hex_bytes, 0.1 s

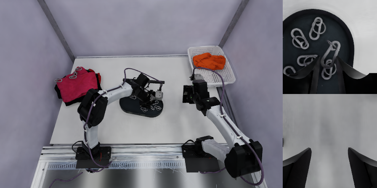R 271 811 466, 0 69 73, 100 -1 1, 60. L 38 883 448, 65 75 -12, -13 -5 -99, 26. Camera 955, -2 86 52, 100 2 0

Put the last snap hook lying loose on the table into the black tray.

80080080080080080048280A7FB7FB807805805FFF
